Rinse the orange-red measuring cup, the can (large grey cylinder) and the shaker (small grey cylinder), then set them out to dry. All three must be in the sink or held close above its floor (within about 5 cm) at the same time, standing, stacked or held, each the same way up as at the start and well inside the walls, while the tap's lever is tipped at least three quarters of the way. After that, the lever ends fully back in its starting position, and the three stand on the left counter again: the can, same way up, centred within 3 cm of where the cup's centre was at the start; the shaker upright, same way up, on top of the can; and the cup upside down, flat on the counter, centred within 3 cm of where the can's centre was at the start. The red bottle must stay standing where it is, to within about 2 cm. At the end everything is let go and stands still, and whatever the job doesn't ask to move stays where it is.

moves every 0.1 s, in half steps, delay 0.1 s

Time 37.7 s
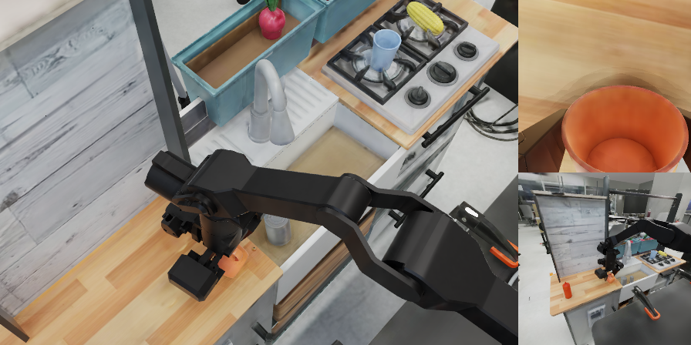C559 R487709335497600503552499585057

R496508505501500503500
R491516507502500505500
R492512506
R497504501
hold
hold
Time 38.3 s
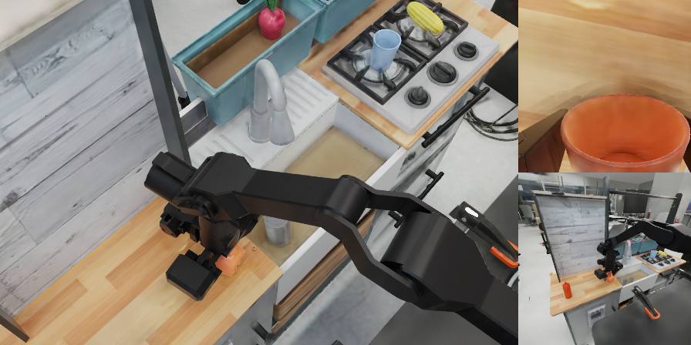C559 R485711336495600504552499585057

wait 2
R502502501500500500514
R503502499500500500509
hold
R497496501500500500494
R497496503500500500505
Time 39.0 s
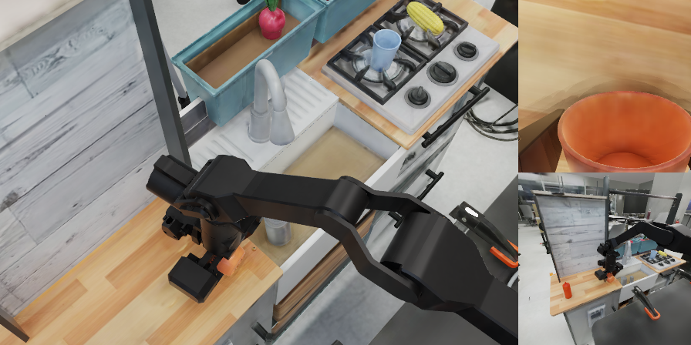C559 R486712335495600504552499585065

hold
hold
hold
R501496498507500511500
R503494499515500524500
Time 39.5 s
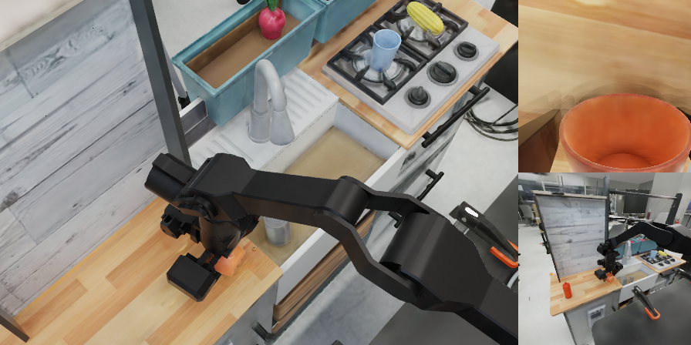C559 R486711335493600505552499585065

R503490499526500541500
R506488496530500547500
R504490495533500552500
R503490499534500554500
R502492501534500554500
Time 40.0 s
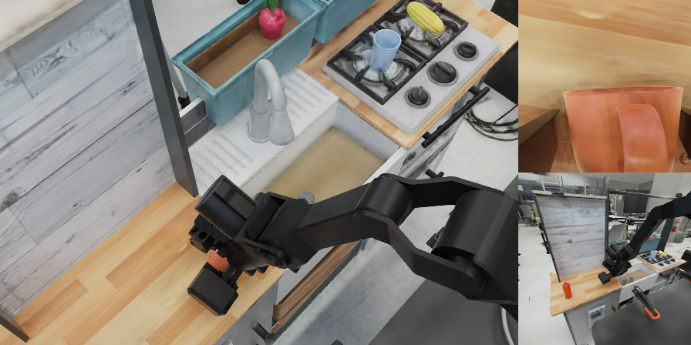C559 R487710335455584530553498585065

R502494501533500552500
R500496500525500538500
R501498498518500528500
R497496501509500516500
R500500500502500505500
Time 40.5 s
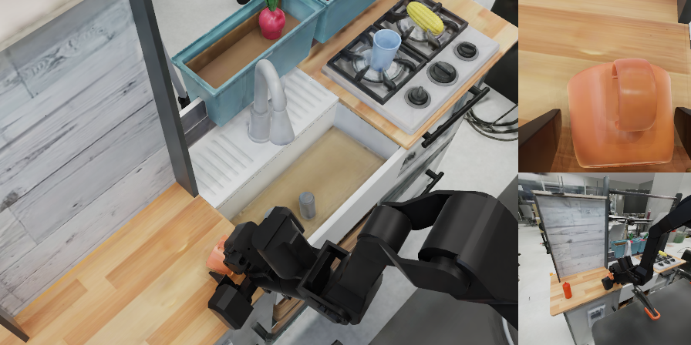C559 R486709335432559544554498584065

hold
hold
hold
hold
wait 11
R500500500500500500476
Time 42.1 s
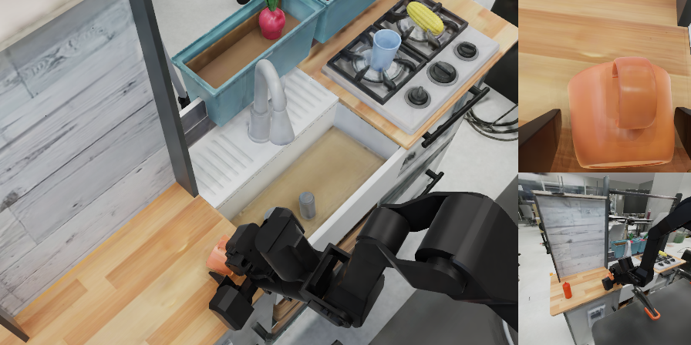C559 R487709335433560544553498585065

R498500499500500500476
R500500500500500500487
R500500500502500501490
R500500500500500500490
R500500500500500500490
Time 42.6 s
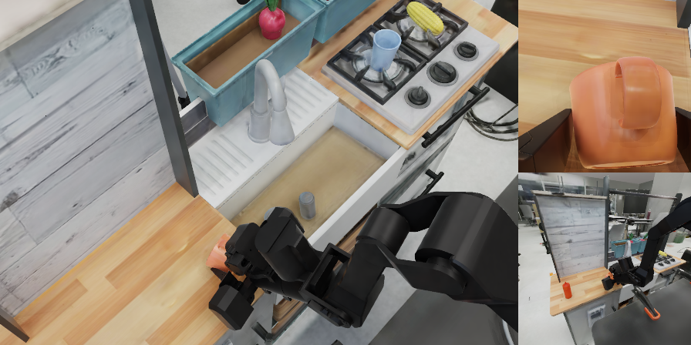C559 R486709335432559544553498585052

R501480498
R501456498
R502438501
R503434499
R502458501
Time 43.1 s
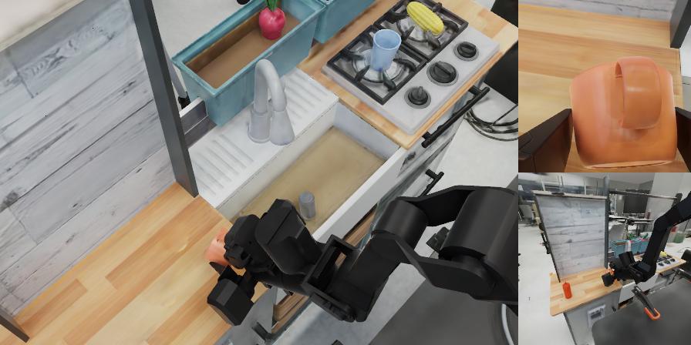C559 R486698335432559544553498585052

R500486500
hold
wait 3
R495498485520482486490
R488492473540462470490
R482488460560444457490
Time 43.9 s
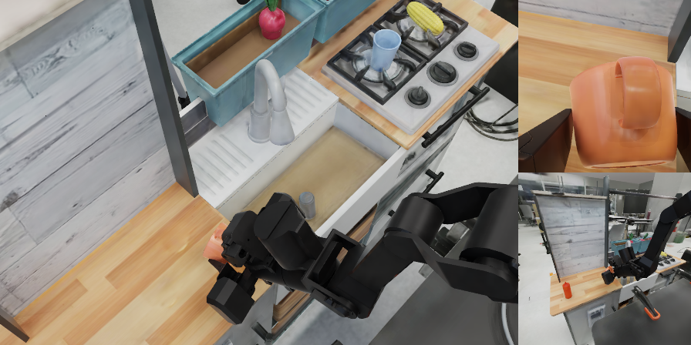C559 R486696332433560542541483590052

R481490457567438454490
R480494461572434453490
R478494467572432453490
R478496471571432455490
R478496473571430455490
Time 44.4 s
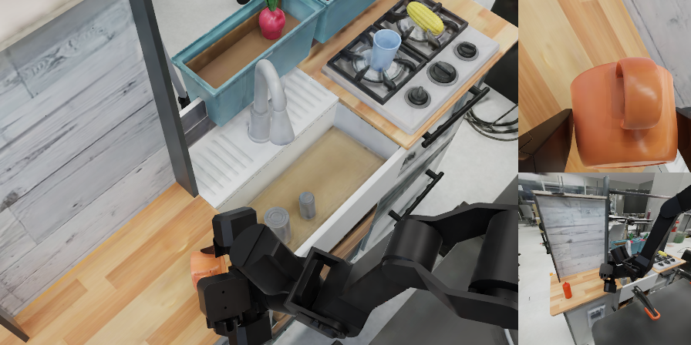C559 R481695324433564539472431567052

R478498473570430457490
R478498473570430457490
R478498473572428460490
R477498475572428460490
R478498473572428460490
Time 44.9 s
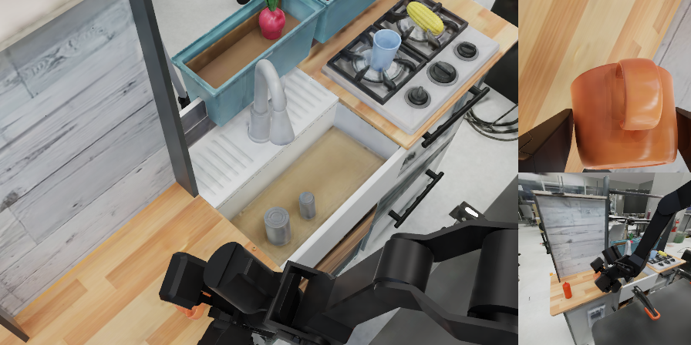C559 R476694318433566534427433486052

R478498473570428459490
R476506472567426460490
R473512475566426464490
R469530480556438469490
R468546482545448474490
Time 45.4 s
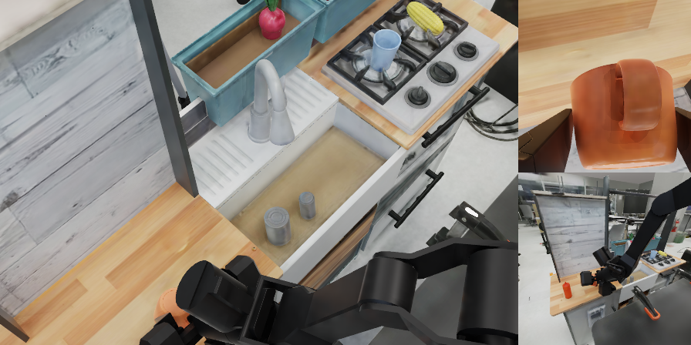C559 R468696312435570530445484418052

R475556491527468484490
R485564495516480491490
R492550499506494496490
R496532499
R496512501
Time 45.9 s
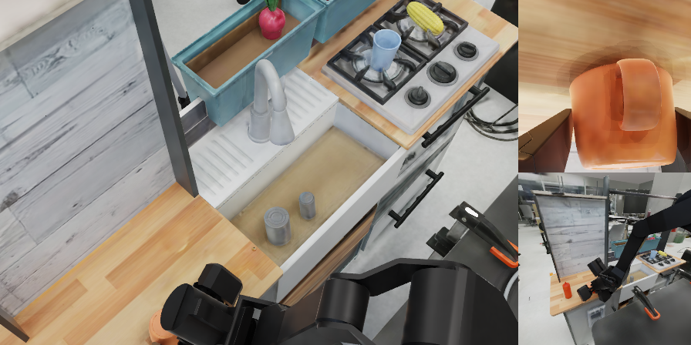C559 R465709310437572528459500409052

R499504502
hold
hold
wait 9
R500502500500498500521
R500502500502498501521
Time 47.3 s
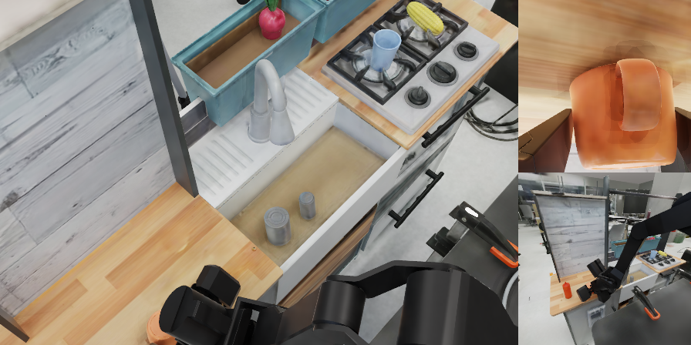C559 R464709310436572528459499409056

R502500501500500500515
hold
R497496501
R496498501
hold
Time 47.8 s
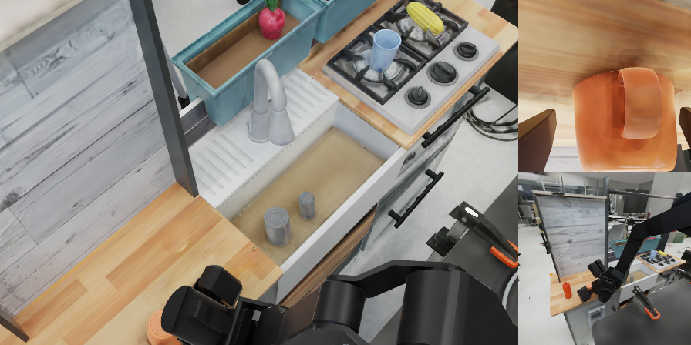C559 R465709310436572528459500409071

hold
R517474493
R533446486499502502500
R547420487485516507500
R551404495472530513500
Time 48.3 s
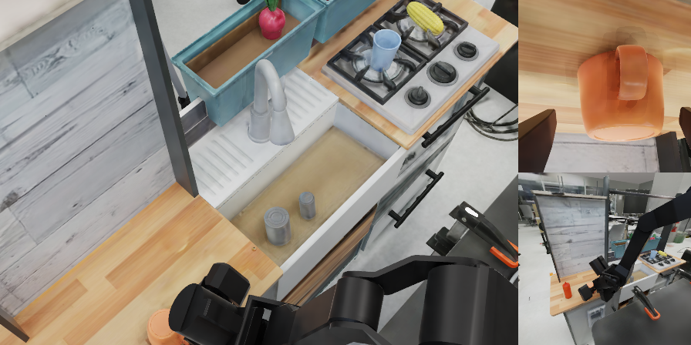C559 R470700308436571528457496410071

R548420513458546517500
R540444525450556521500
R540476542441572524500
R542498549434582524500
R546518556432588525500
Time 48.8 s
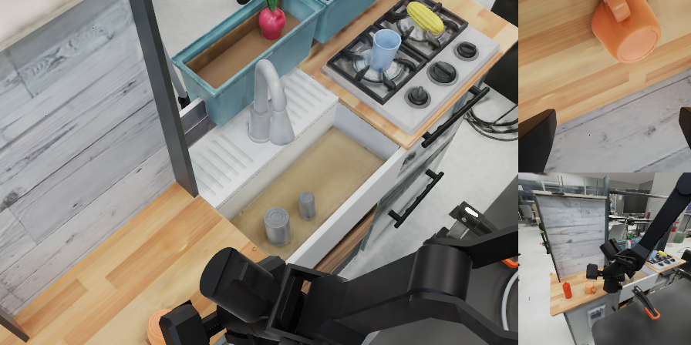C559 R482688316440573532422454457071

R545526558434588524500
R545530558436588524500
R545530558438590525500
R545530558440592526500
R545530558442594526500
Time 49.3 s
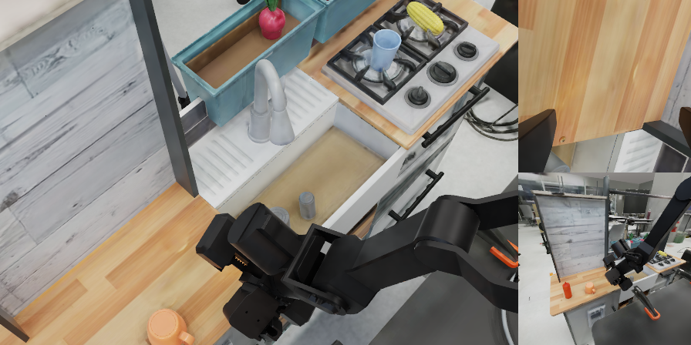C559 R494696330451579536438439550071

R545532558446594528500
R543530558448596528500
R543530558450596529500
R543528558450598529500
R543528558454596528500
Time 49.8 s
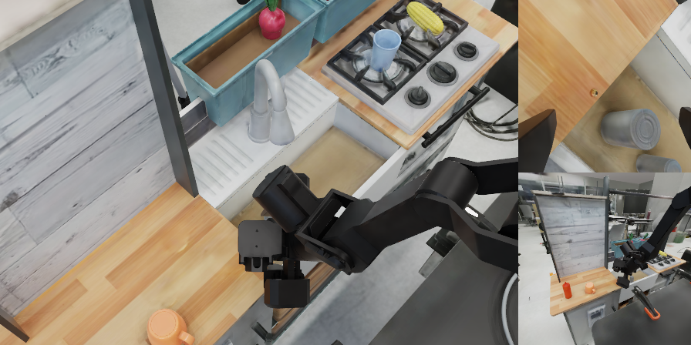C559 R505703342463585537517467593071

R544528556457594527500
R533522544467576522500
R524516534475558517500
R511510517487528508500
R502502505495510502500
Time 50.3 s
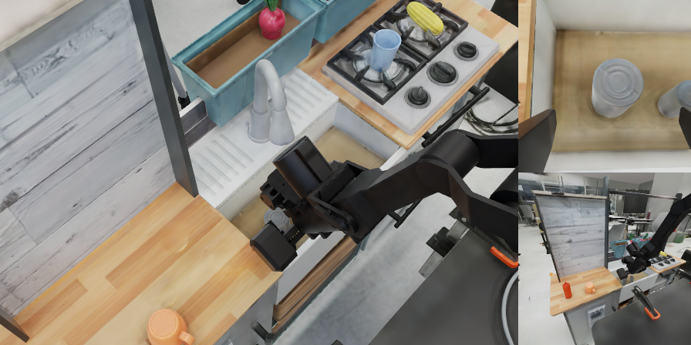C559 R513708352471589535572496570071

hold
hold
hold
hold
R494528511500500500492
R486554523501500503492
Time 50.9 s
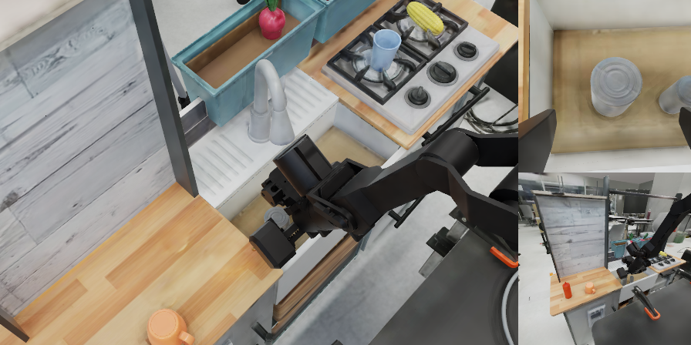C559 R512710352470589535571496570067

R482570528
R480568527500500500505
R483550519
R487534512
R496516505
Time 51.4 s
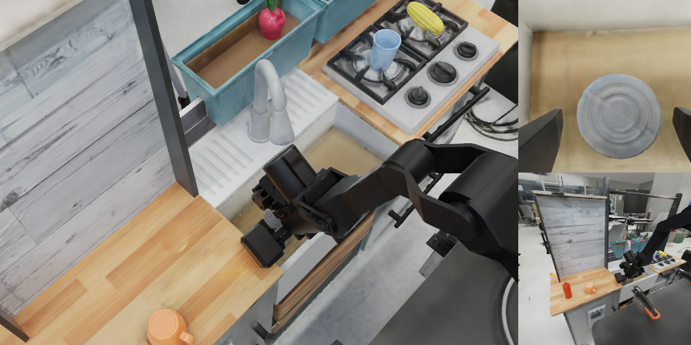C559 R508724357470589535572496570063

R499506502
hold
hold
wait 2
R501500498500500500460
R500500500500500500460
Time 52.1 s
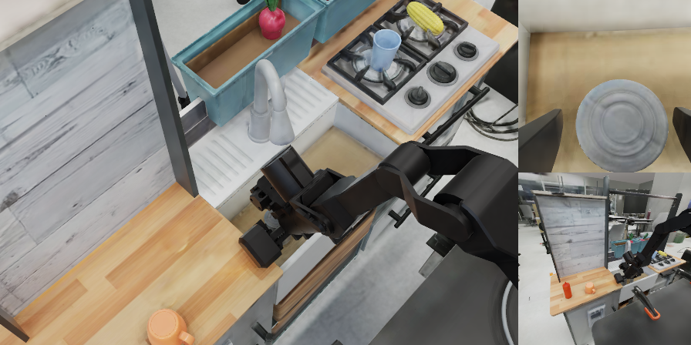C559 R508725358470589535571496570049

R501502498498500499460
R500500500500500500461
R500500500500500500461
R500500500500500500461
R503480497
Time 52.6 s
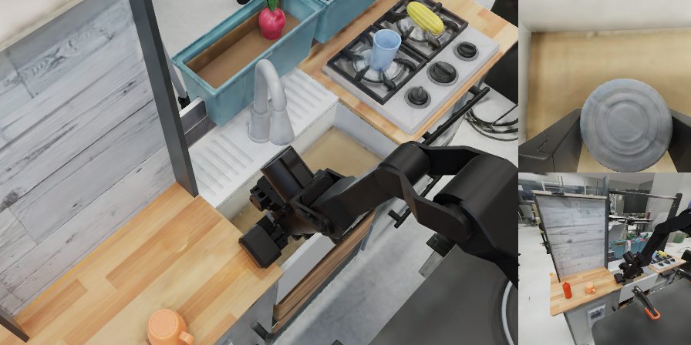C559 R507725357470589535571497570040

R506460494
R513436488
R516422484
R522426480
R522434480
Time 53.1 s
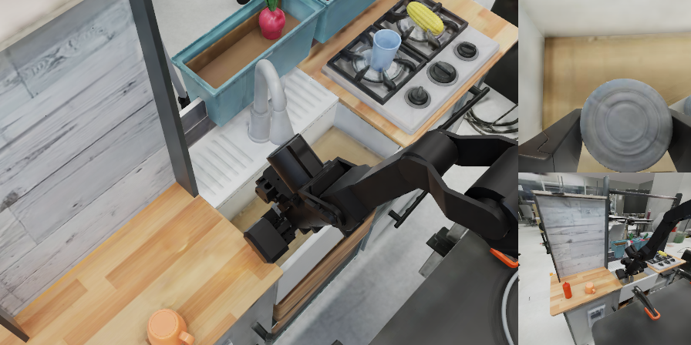C559 R511710354470589535571497570040

R513462488
R503488497
hold
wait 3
R463484491503498503490
R428468481506494508490
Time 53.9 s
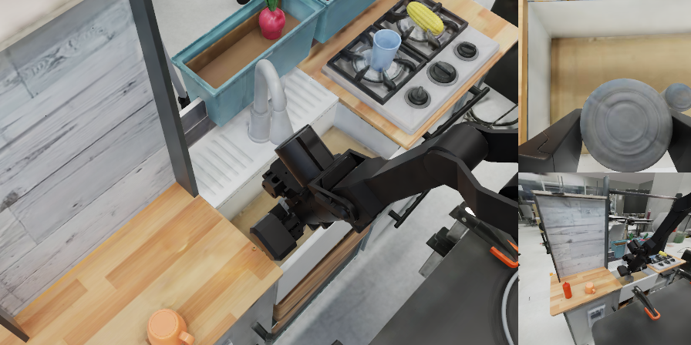C559 R511705353470589535571497570040

R398454470508492513490
R391452468510494514490
R411468477507496511490
R429486484506496508490
R465518498
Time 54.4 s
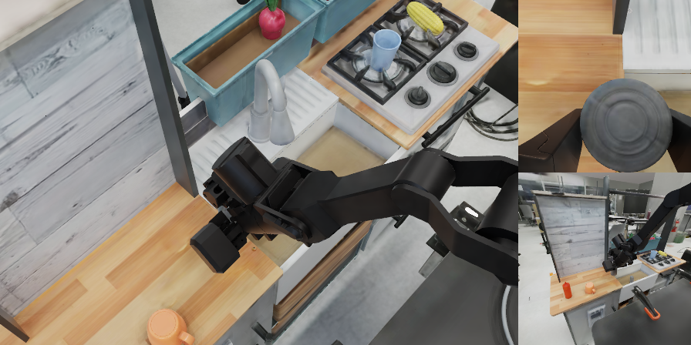C559 R487696347459583538567499574040

R482536504
R494538504
R499532504
R499514502
R499504502
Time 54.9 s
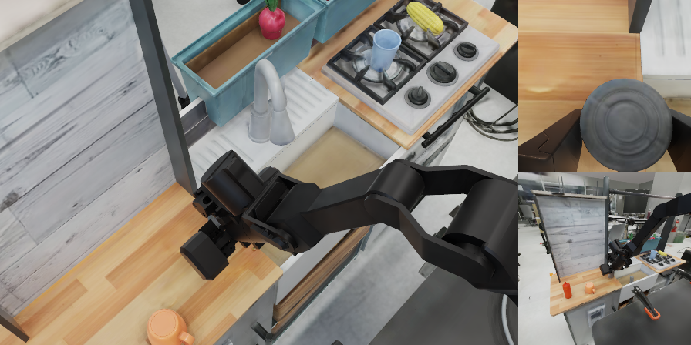C559 R485704347458582539567499575040

hold
hold
R501502498500500500518
R501502498500500500518
R503502499498500499517
hold
